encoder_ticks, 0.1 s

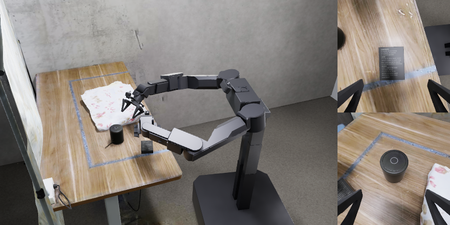R joints -74 31 63 -74 -72 0 53, 758 -113 157, 61 49 -63, 62 -78 -1, 99. L joints 79 -19 -67 54 89 -63 -86, 657 65 117, -4 -42 -91, -100 10 0, 99. Torso joints 100. Base. Camera 740 1513 1263, -11 -82 -56, -99 14 0
1201,2399,2769,1203,1228,2051,2647,99,2947,1827,1290,2662,3062,1329,1066,99,100,0,0,2048

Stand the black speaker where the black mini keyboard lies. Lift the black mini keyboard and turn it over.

1201,2399,2769,1203,1227,2051,2647,99,2947,1827,1290,2662,3062,1329,1066,99,100,9,5,2046
